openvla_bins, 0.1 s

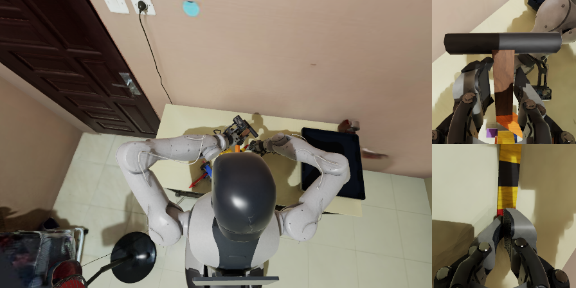R 206 27 1281, -62 14 77, -53 -80 -29, 0. L 148 -52 1023, 74 -27 61, 55 77 -32, 23. Camera 1227, -1 -34 -94

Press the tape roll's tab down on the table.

128 128 128 128 128 128 0 128 128 128 128 128 128 0
